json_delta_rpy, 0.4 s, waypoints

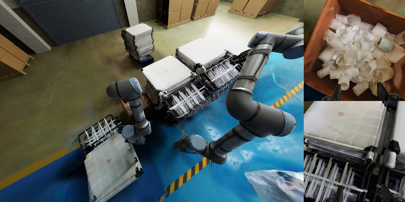R 614 -519 1118, 31 52 -80, 85 -52 0, 60. L 543 419 581, -3 18 -98, 90 -41 -10, 58. Camera -105 3 1592, 49 14 -86, 15 -99 -7

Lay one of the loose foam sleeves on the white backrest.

{"right": {"position": {"x": 0.0, "y": 0.2, "z": -0.1}, "rotation": {"roll": -0.1, "pitch": 0.0, "yaw": 0.0}, "grip": 0.68}, "left": {"position": {"x": 17.7, "y": 123.9, "z": -164.7}, "rotation": {"roll": -1.5, "pitch": 4.0, "yaw": -25.3}, "grip": 0.73}}
